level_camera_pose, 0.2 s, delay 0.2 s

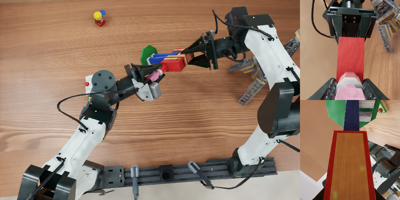R 103 650 347, -95 27 -13, 29 73 -62, 31. L 21 637 295, 86 9 50, 30 70 -65, 20. Camera 883, -1 95 31, 100 1 0
R526662337405527487529573438031 L505659324586509550530570435020

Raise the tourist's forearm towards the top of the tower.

R526659337404525488527575440015 L505657322576521561531572437006
